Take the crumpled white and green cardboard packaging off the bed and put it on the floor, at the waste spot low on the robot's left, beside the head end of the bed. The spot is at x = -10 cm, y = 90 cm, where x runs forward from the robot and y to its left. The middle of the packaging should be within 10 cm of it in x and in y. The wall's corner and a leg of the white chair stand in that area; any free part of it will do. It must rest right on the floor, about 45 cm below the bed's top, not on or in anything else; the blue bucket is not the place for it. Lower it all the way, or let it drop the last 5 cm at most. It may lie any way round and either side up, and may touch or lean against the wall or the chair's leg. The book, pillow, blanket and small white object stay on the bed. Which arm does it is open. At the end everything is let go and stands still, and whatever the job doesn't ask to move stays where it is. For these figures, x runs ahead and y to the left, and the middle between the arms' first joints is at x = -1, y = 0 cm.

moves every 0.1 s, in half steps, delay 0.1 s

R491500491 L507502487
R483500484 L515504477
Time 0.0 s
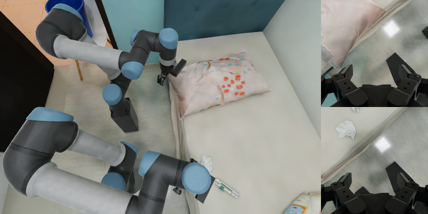C567 R524682245502600501445502416085 L506682370500600500445500416085

R458500458 L537510441500500500493
R436502436 L557516410500500500493
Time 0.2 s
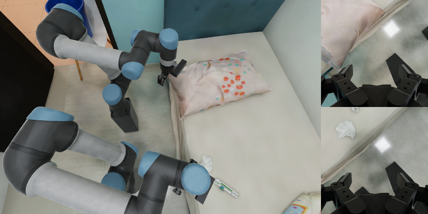C567 R523682244502600501445502416085 L507683368501600500445500416085

R408502408 L580524371500500500490
R383504387 L597530342
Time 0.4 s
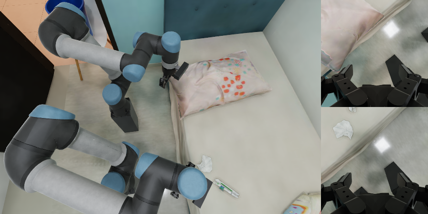C567 R519682239502600501445502416085 L511684362501600500445500416081

R379504382 L609534323500500500491
R379504387 L617538312500500500494
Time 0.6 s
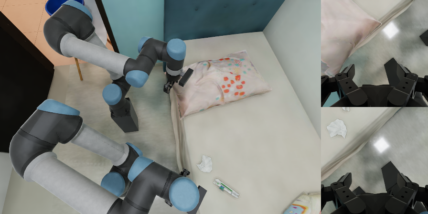C567 R512682232502600501445502416085 L517685353501600500445500416076

R401504409 L619542306500500500493
R422506432 L619544304501500502494
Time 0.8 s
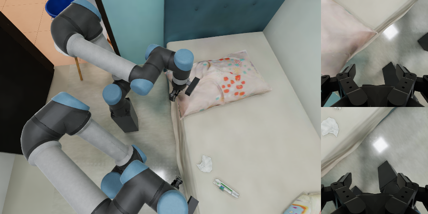C567 R505682225502600500445501416085 L525687341501600500445500416073

R449506457 L619546304501500502492
R469506475 L619550302501500502493
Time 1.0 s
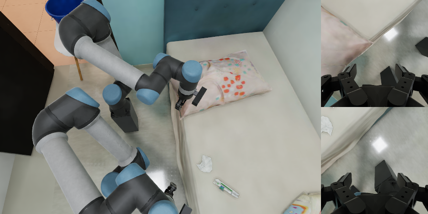C567 R501682221502600500445501416085 L532690330501600500445500416070

R483504489 L619552302500500500492
R491504496 L619556304500500500493
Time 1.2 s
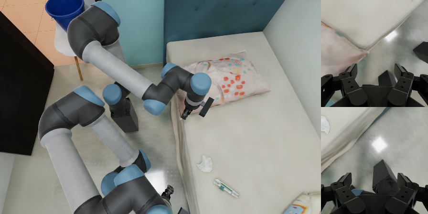C567 R500682219502600500445501416085 L539693318500600500446500416067

R496504500 L619560304500500500495
R496504502 L618562305
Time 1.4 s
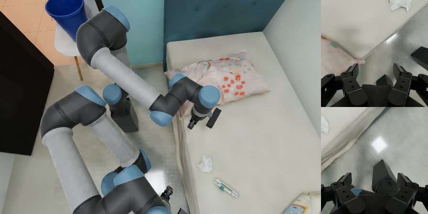C567 R499682219502600500445501416085 L547696306501600500446500416063

R497504504 L619568306
R499504503 L617570307
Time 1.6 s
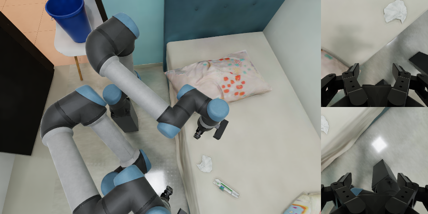C567 R499682219502600501445502416085 L554699295501600500446500416062

L615578308
L614582311
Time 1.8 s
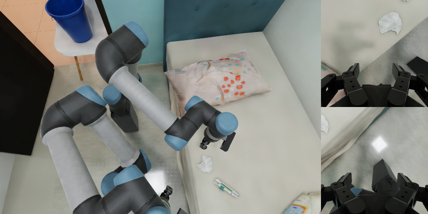C567 R499682219502600501445502416085 L561703283501600500446500416062

L612590312
L612596314
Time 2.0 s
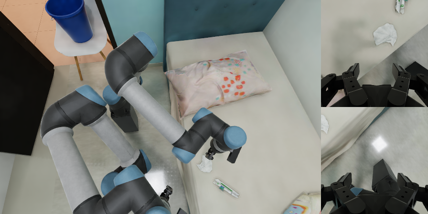C567 R499682219502600501445502416085 L569708272501600500446500416062

L609608318
L605616324
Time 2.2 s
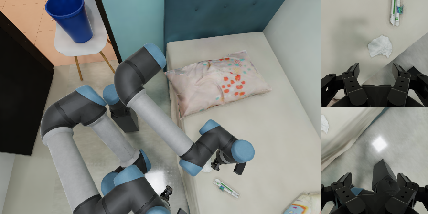C567 R499682220502600501445502416085 L576713261501600500446500416062

L599632334
L594646342
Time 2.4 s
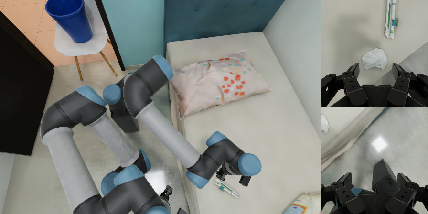C567 R499682220502600501445502416085 L582720250501600500446500416062

L581654364
L568658384
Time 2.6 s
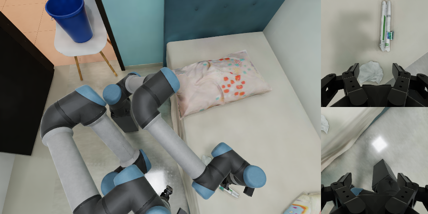C567 R499682220502600501445502416085 L588728241501600500446500416062

L546636415
L531612442
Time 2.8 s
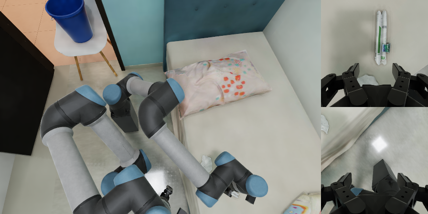C567 R499682220502600501445502416085 L592737234501600500446500416062

L517578464
L507550478
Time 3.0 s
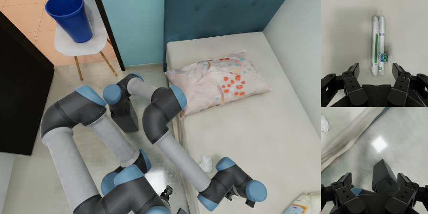C567 R499682220502600501445502416085 L594743231501600500446500416062

L503530487
L499518494
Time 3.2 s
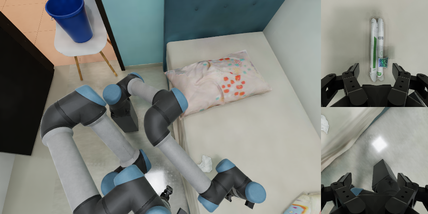C567 R499682220502600501445502416085 L595745230501600500446500416062

L498512496
L498508496
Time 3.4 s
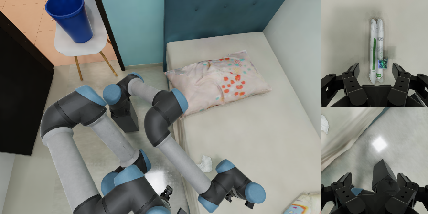C567 R499682220502600501445502416085 L595746230501600500446500416062

L496506497
L497504499
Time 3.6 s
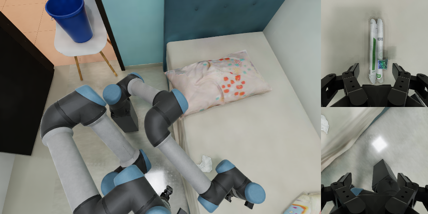C567 R499682219502600501445502416085 L595747230500600500446500416062

hold
hold
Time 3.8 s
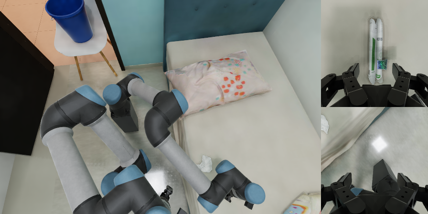C567 R499682219502600501445502416085 L595747230500600500446500416062

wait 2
L511506495
L522510486
L534530478501502502500
L543546474
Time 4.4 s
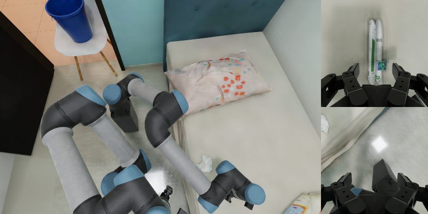C567 R499682219502600501445502416085 L596748228500600500445500416062

L538552478
L528552485
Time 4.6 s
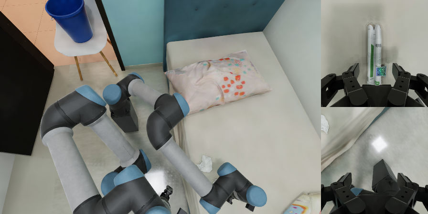C567 R499682219502600501445502416085 L598751227500600501445500417062

L519540493500502500493
L513526498500500500493
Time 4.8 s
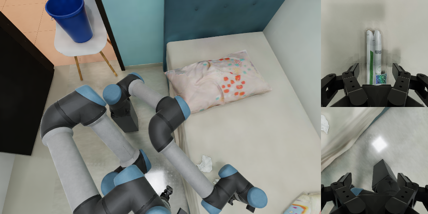C567 R499682219502600501445502416085 L599754225500600501445500417062

L508514503498500501486
L506506504498500501486
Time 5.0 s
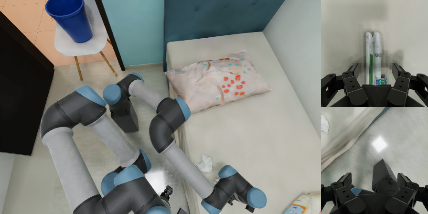C567 R499682219502600501445502416085 L600756225500600501444500417057

L506502504497500499484
L506500504499500498486
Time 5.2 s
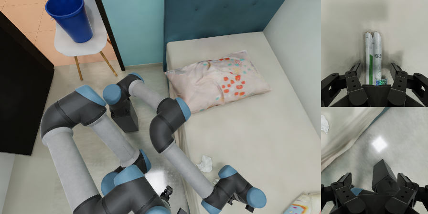C567 R499682219502600501445502416085 L600756225499600500444500417051

L506500504500500500460
L504500503500500500460
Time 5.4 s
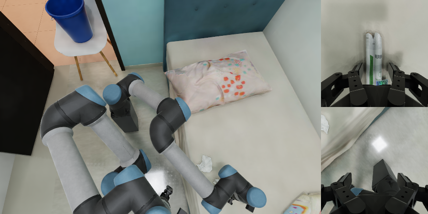C567 R499682219502600501445502416085 L600756225500600500444500417044

L502500504500500500460
L501500502500500500460
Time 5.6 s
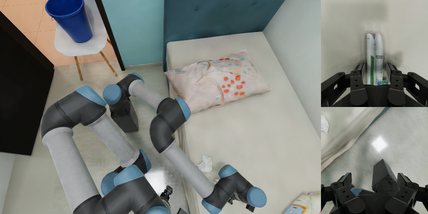C567 R499682219502600501445502416085 L601756226500600500444500417031

L498500501500500500469
L498500501500500500470
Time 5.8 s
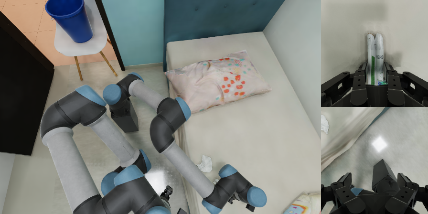C567 R499682219502600501445502416085 L601756226500600500444500417030

L498500501500500500470
L498500501500500500470
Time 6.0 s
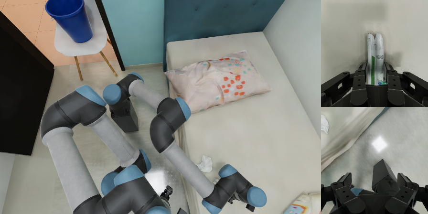C567 R499682219502600501445502416085 L601756226500600500444500417030

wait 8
L498484501
L496470502500498500490
L486430512500494500490
L475390522500492500490
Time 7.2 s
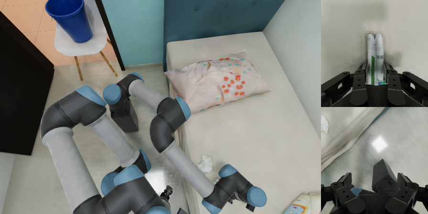C567 R499682219502600501445502416085 L600755226500600500445500417030

L447360550500488500490
L422342576500484500490
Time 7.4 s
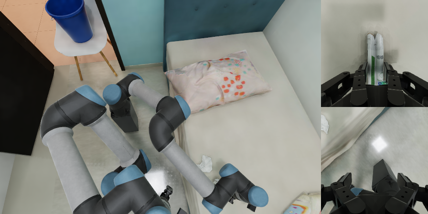C567 R499682219502600501445502416085 L599748227500600500446500416030

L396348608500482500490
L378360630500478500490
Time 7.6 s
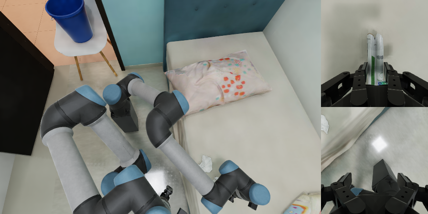C567 R499682219502600501445502416085 L594739232499600500449500414030

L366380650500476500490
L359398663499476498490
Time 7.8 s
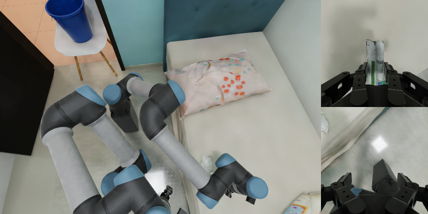C567 R499682219502600501445502416085 L587731240499600500453500412030

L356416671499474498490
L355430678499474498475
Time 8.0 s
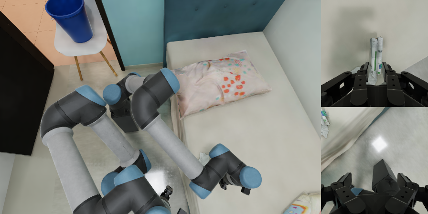C567 R499682219502600501445502416085 L578726250499600500458500409019

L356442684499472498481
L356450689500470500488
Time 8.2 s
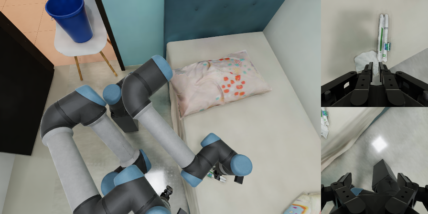C567 R499682219502600501445502416085 L570722261500600500463500407007

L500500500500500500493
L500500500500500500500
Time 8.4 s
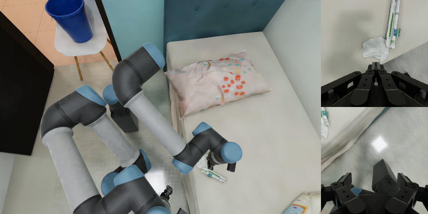C567 R499682219502600501445502416085 L563719271499600500468500405001

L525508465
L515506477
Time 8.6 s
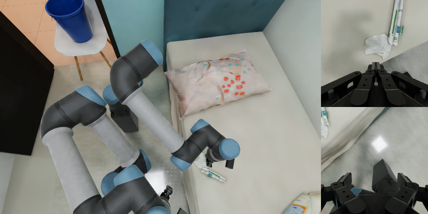C567 R499682219502600501445502416085 L565720268500600500466500406001

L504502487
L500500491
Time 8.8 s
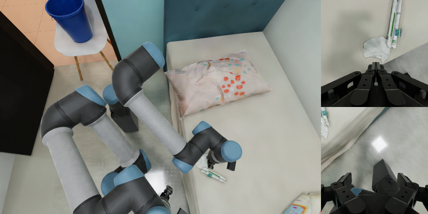C567 R499682219502600501445502416085 L566720268500600500466500406001

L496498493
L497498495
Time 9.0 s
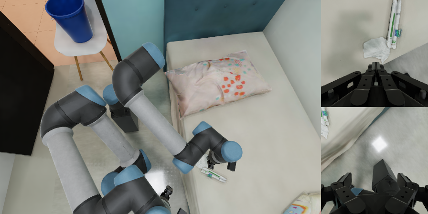C567 R499682219502600501445502416085 L566720267500600500466500406001

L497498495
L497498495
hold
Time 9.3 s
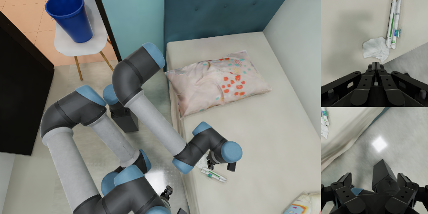C567 R499682219502600501445502416085 L566720267500600500466500406001

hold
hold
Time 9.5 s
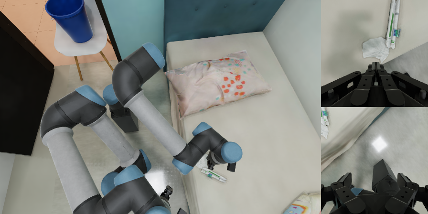C567 R499682219502600501445502416085 L566720267500600500465500406001

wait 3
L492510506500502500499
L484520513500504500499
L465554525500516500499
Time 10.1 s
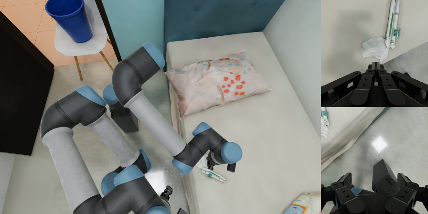C567 R499682219502600501445502416085 L565721267499600500465500406001

L448582534500526500499
L439622538499540498499
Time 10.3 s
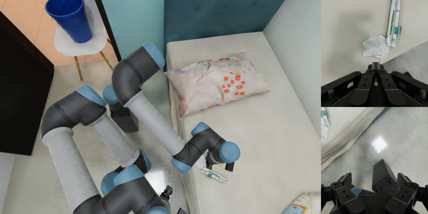C567 R499682219502600501445502416085 L563724268499600501462500407001

L434656543499550498499
L448656534499544498499
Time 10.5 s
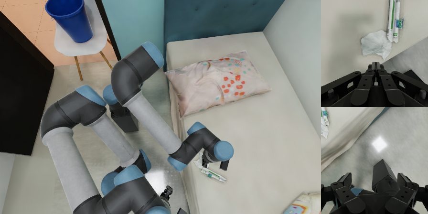C567 R499682219502600501445502416085 L559732270499600500454500411001

L459648526499536498499
L474622515500522500499
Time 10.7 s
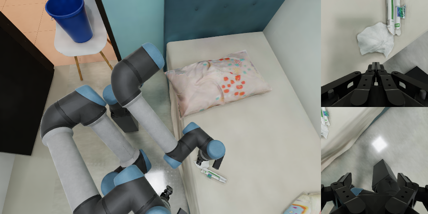C567 R499682219502600501445502416085 L556742272500600500446500416001

L487600509500514500499
L498572501500508500499
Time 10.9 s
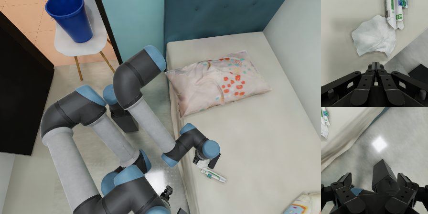C567 R499682219502600501445502416085 L555749273500600500442500418001

L504552495
L512534489
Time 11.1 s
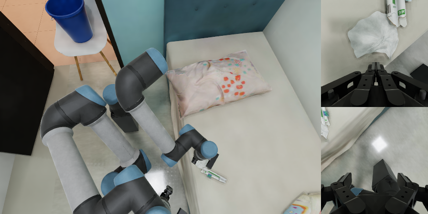C567 R499682219502600501445502416085 L555753273500600500441500419001

L517522485
L521512480
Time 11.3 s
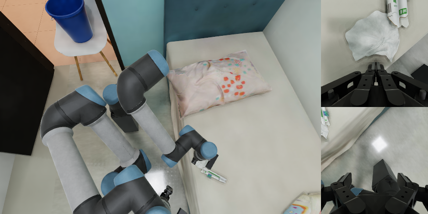C567 R499682219502600501445502416085 L556755272500600500441500419001

L525506478
L520504483
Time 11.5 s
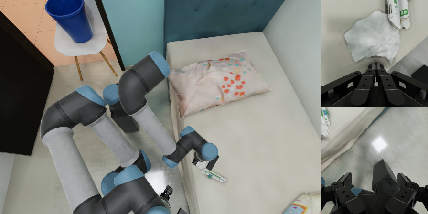C567 R499682219502600501445502416085 L557755271500600500441500419001

L514504488
L508502494
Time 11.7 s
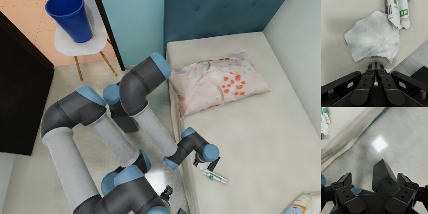C567 R499682219502600501445502416085 L559755270500600500441500419001

L504502498
hold
